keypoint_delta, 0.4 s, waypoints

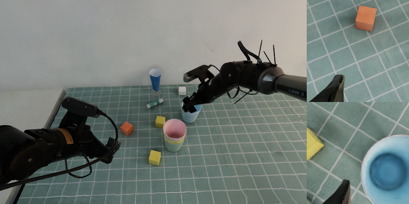R 139 469 408, -24 90 36, 84 0 55, 99. L -157 390 218, 22 82 53, 92 0 -39, 100. Camera 584, -3 75 66, 100 4 0

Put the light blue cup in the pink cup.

R488528510503500500494502496 L500500500504500499496500502
